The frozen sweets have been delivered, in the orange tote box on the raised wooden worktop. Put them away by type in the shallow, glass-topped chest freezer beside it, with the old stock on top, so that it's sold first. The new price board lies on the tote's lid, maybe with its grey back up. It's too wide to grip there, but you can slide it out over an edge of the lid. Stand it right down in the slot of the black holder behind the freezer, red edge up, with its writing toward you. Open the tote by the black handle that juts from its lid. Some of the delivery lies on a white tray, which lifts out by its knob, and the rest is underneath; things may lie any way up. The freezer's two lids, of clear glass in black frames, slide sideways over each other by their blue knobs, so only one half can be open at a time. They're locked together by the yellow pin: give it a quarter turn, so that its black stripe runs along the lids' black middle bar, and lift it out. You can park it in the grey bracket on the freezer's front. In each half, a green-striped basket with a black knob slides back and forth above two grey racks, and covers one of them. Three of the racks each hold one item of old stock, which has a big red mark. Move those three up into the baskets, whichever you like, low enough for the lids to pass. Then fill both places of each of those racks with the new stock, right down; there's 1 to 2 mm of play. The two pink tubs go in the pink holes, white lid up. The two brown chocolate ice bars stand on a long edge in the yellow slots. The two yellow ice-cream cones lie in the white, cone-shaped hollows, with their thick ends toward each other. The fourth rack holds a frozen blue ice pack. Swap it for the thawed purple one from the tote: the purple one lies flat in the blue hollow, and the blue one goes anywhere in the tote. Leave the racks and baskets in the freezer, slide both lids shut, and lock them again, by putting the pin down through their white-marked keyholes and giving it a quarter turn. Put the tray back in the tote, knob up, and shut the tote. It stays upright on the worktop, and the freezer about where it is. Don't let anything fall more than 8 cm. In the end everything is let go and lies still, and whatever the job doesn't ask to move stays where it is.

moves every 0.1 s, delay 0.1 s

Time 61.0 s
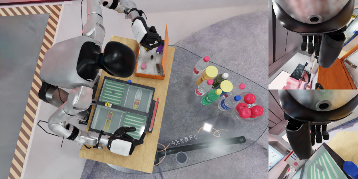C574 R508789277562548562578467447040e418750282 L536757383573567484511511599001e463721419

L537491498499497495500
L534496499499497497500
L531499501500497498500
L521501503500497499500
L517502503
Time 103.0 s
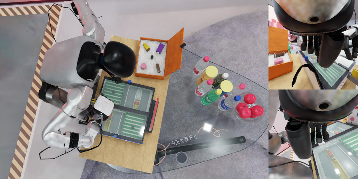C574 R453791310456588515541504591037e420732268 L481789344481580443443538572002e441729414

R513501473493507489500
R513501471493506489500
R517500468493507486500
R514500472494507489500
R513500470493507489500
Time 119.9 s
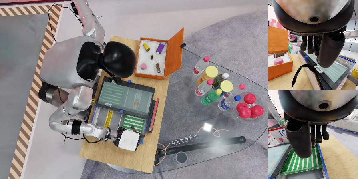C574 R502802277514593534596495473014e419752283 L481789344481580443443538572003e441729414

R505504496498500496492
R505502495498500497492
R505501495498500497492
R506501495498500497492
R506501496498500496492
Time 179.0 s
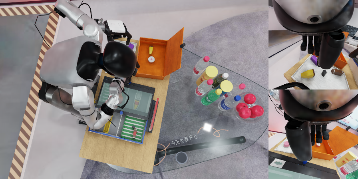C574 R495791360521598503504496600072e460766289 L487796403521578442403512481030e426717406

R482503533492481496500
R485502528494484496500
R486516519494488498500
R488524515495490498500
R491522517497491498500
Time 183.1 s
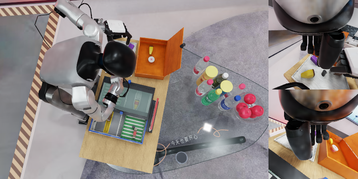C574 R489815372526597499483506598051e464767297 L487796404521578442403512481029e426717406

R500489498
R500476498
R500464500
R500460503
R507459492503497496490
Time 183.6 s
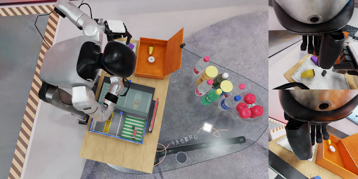C574 R489806371526597496483508598051e466766295 L487796404521578442403512481029e426717406

R513460479504495492490
R518467471505493490490
R519473470506493490490
R519477471506493490490
R515483479505495492490
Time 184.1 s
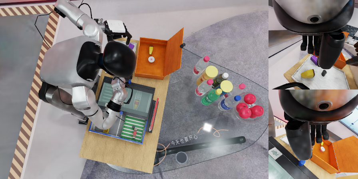C574 R496795358537593503475507597051e469761284 L487796404521578442403512481029e426717406

R514483480505496495490
R516485474503497496490
R518486465502497497490
R514487476503498498490
R514490475502500501490
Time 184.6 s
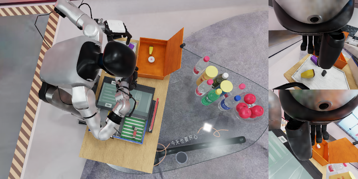C574 R501791346542591508469506595051e468753273 L487796404521578442403512481029e426717406

R516493469500502503490
R518494460498502505490
R515494470499502504490
R513493471500502505490
R514494466499503506490
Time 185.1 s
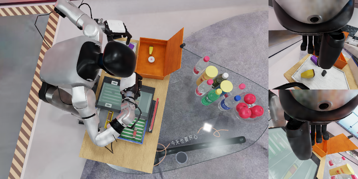C574 R504790334535593506469505595051e468745267 L487796404521578442403512481029e426717406

R518495457497504507490
R515495469499504505490
R513502471498504505490
R513505474499504504490
R513503478499504502490
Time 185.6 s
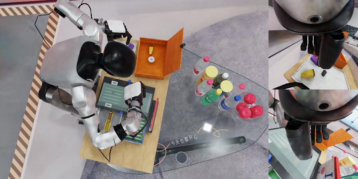C574 R508791322526597503470505595051e469741265 L487796404521578442403512481029e426717406

R510505486499503500490
R508505492
R509508495500503498490
R509508495500503498490
R509505496500503498490
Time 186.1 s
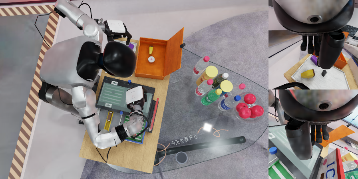C574 R508796319524597502470506595051e470742265 L487796404521578442403512481029e426717406

R509504495500503498490
R508504496501503499490
R508504495501503499490
R508505495500503499490
R508505495500503498490
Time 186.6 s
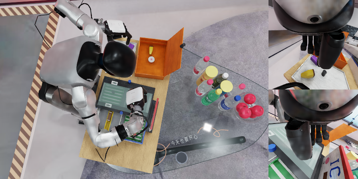C574 R508799319524597502470506595051e469743266 L487796404521578442403512481029e426717406

R508503496500502498490
R507502493499503499490e501494497
R506502491498503499490e501494497
R506502491498504500490
R505502491498503500490
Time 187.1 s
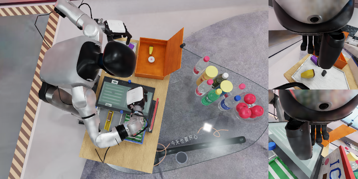C574 R509799320526597504470504595051e469742266 L487796404521578442403512481029e426717406

R505502491497503500490
R505502491497503500490
R504502491497503500490
R504502492497502500490
R504502492498502499490
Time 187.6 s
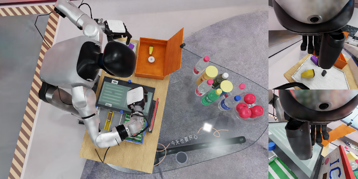C574 R509799320525597504471504596051e469742266 L487796404521578442403512481029e426717406

R502502494
R502502496
R501501497
R501501498
R501501498
R501501498
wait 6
R501501499499500500528 L496499488499508499500
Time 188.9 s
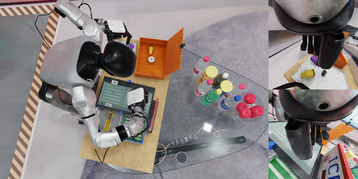C574 R510799319525597503472504596051e469742265 L487796404521578442403512481029e427717406

R501501499499500500528 L493499477498516498500
R501488499499501500522 L489499469497521497500
R499472504502500500506 L488500466496522497500
R499469508505507500495 L488499465496522497500
R502471515510514498495 L487499465496522497500
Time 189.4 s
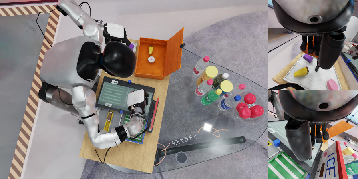C574 R510797315524597495476511597065e467740264 L485795392507576435402517508029e429718409

R505478518512520497490 L487499465496522497500
R509480518512521495491 L487500465496522498500
R513479519513522493489 L486499465496522498500
R513482516511522494492 L486499465496522498500
R513482515511523494490 L486499465495522498500
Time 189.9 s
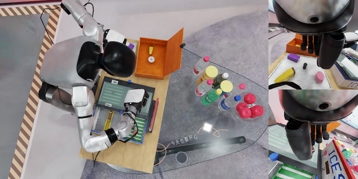C574 R509796317523597496509502600050e457740261 L482795377489573433411523540029e434720412

R513483514511523494493 L486499465495522498500
R512484512511523495493 L484498465495522498500
R513483510511523495500e484510504 L483498465495522498500
R510486508510522496500e484512506 L482496465495522498500
R509487506509522497500 L481496465495522498500
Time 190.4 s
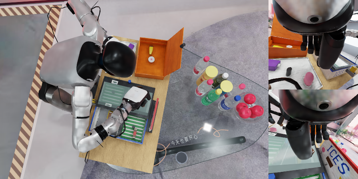C574 R511794319523597497544492590038e448744263 L477794363471571436430530565029e439724414

R507488506509522497500 L479495466495522498500
R505490505508521498500 L478494466495522497500
R504491505508521498495 L476493467495522497500
R504490504509521499495 L476493468495522497500
R502491503509521499500 L474492469494523497500
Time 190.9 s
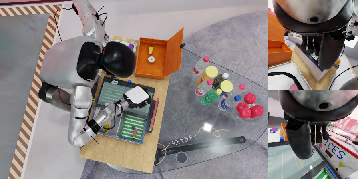C574 R512794319519598499573487567033e441752269 L471793350456571445457537582029e444729415

R502490503508521499500 L473491469494523497500
R503490503508521499500 L471490469494522497500
R503490502508521499500 L471489469494522497500
R502492503508520499500 L471489469494522498500
R502493503507520499500 L471488469494523498500
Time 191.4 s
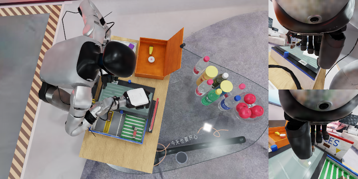C574 R511795318513599504592486537033e435760280 L462791337446573458489544589029e450736414

R503492503504512498500 L471488471494521498500
R503492503502505497500 L472488475495518499500
R503490505501500496500 L475488479495515500500
R504489507502500495500 L482490485496510501500
R504489507502499495500 L484490487496509501500
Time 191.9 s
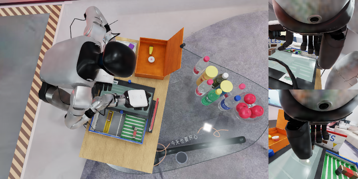C574 R511796317511599504596488527033e433763287 L455789329442575469513547587029e455743412

R504489507502499495500 L485490488496508501500
R503491506502499496500 L486488487495508501500
R503493504502500497500 L486489488496507502500
R501497502 L486489488496507502500
L487488487495507502500
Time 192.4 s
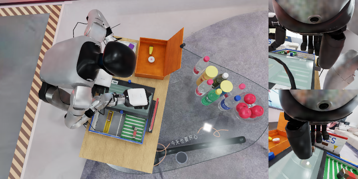C574 R512793319516599506595483527033e433763287 L452789326440576474522547585029e457746410

L487487488495507502500
L488489491496505502500
L490490493497503503500
L492490494497502503500
L492489494496502503500
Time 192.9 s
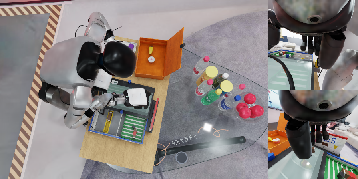C574 R512793319516599506595483527033e433763287 L450789324440576477527547584029e458748408

L493489494496501503500
L493489494496501503500
L495490495497501502500
L497493497
L498497498
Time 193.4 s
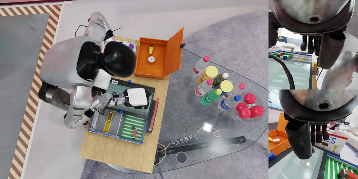C574 R512793319516599506595483527032e433763287 L449786323438574475527550582029e458748408

hold
hold
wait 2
R501506500499500502500
R501513500498500504500
R501519500497500506500
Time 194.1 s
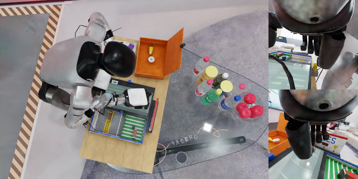C574 R513794319515599505595484526032e434763287 L448786323438574475527550582029e458748408

R499522500497500507500
R499515501498499505500
R499508500499499503500
R500503501499499502471
R500502500499500501471
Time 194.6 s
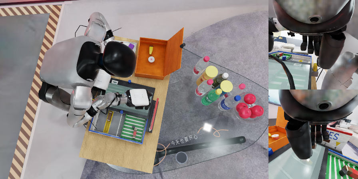C574 R512799319509600504596490527013e436764288 L448786323438574475527550582029e458748408

R500501499499500500492
R500501499499500500492
R500501499500500500492
R500488499
R500474498
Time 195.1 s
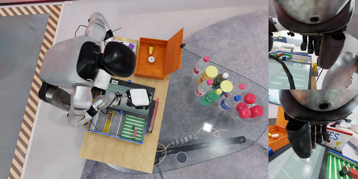C574 R512799319508600503596491527013e435763286 L448786323438574475527550582029e458748408

R495476484503498498492
R491484470506497495492
R488493464509496494492
R497491479509499494492
R501489477509500493492
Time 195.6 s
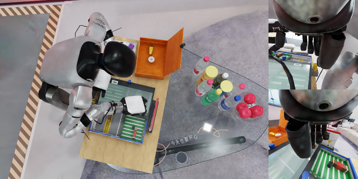C574 R506796308509599508594489532013e429751274 L448786323438574475527550582029e458748408

R499491471509499492492
R491498460508497493492
R499494470507499493492
R497492471507502494492
R490493470507504496492
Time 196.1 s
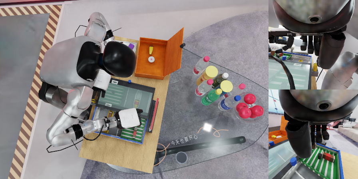C574 R502795297516597519592478532013e423735267 L448786323438574475527550582029e458748408

R479498465508505499492
R490495473505505497492
R485494481504509500492
R475496485504514505492
R475497487504513506492
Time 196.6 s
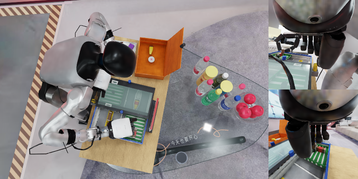C574 R490796288514596526596480520013e417727270 L448786323438574475527550582029e458748408

R476495492503514506492
R472496495502516508492
R465497498502519511492
R464498500502519513492
R462500501502519513492
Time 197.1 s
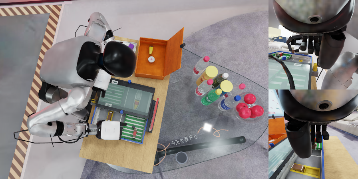C574 R476796287508596528600494495013e408719279 L448786323438574475527550582029e458748408

R461502500502519513492
R475502500501511509492
R485508500499506506492
R490515499496503506492e494513513
R490519498494503506492e493518515
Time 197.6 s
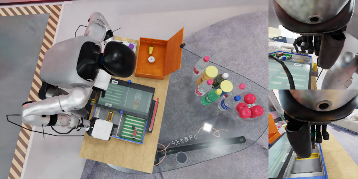C574 R468798288502596528597504478013e404716287 L448786323438574475527550582029e458748408

R491519497494502506492
R490520498494500506492
R491518497495501505492
R491515497495501504492
R492512498496501504492
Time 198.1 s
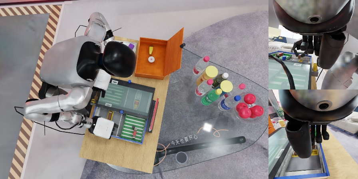C574 R467805287499598520597506476013e403724291 L448786323438574475527550582029e458748408

R492511498496500504492
R493511498497500504492
R492511498497500504492
R492511498497501504492
R492508498498501503492
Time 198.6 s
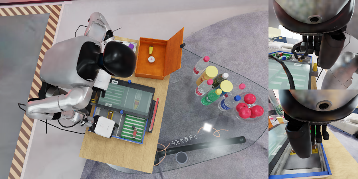C574 R467809288496599516597507477014e403728293 L448786323438574475527550582029e458748408

R493505498
R493503498
R495501498
R495501498
R495501498
R496501498
